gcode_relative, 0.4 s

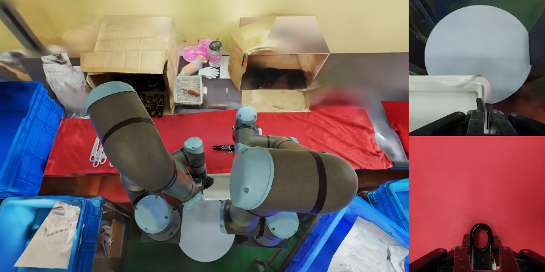R 359 -107 19, 5 -2 -100, -100 -6 -5, 33. L 155 64 -56, -33 -10 -94, -6 100 -8, 5. Camera -121 35 1002, 48 2 -88, 4 -100 0

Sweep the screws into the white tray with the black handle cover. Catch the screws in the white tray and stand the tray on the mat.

T1 G91 G1 X-23.4 Y-1.6 Z0.4 A0.0 B0.0 C0.0 S0.4
T2 G91 G1 X0.0 Y0.0 Z0.0 A0.0 B0.0 C0.0 S0.0
